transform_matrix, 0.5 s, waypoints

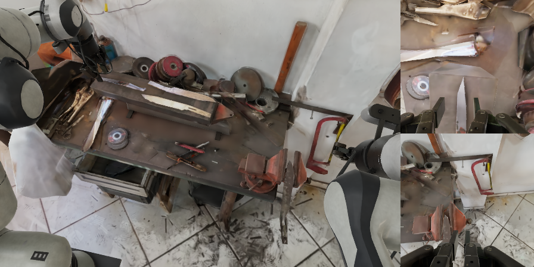R 372 -349 376, 48 -4 -88, -16 -99 -5, 13. L 661 466 208, -1 -14 -99, 100 -6 0, 44. Camera 0 -55 957, 53 11 -84, 20 -98 0
right matrix: 0.863 -0.158 0.480 0.372 -0.161 -0.986 -0.035 -0.349 0.479 -0.047 -0.876 0.376; gripper: 0.013
left matrix: 0.055 0.998 -0.011 0.661 0.989 -0.056 -0.135 0.466 -0.136 -0.004 -0.991 0.208; gripper: 0.044

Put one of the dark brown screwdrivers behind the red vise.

right matrix: 0.756 -0.432 0.493 0.426 -0.467 -0.883 -0.057 -0.248 0.460 -0.187 -0.868 0.332
left matrix: 0.054 0.998 -0.012 0.620 0.989 -0.055 -0.134 0.472 -0.134 -0.005 -0.991 0.281
